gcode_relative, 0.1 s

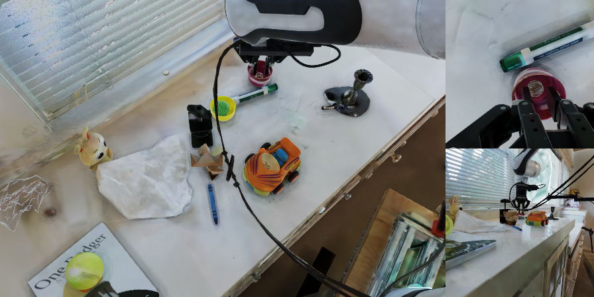R 542 -285 44, 0 0 -100, 83 55 0, 22. Camera 323 208 666, 25 -38 -89, -84 -55 0

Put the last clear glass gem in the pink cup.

G91 G1 X-0.5 Y0.2 Z9.6 A0.0 B0.0 C0.0 S23.0
